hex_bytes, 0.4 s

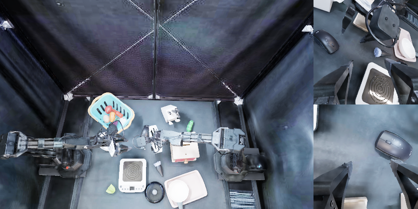R -5 1163 326, -32 94 14, -23 -22 95, 62. L -125 1059 277, 85 52 13, 39 -43 -82, 52. Camera 1240, 2 90 44, 100 -3 0

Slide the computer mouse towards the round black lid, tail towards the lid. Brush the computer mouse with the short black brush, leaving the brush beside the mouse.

7F095284F92F7814A10007518DD9B097C51967F2B5
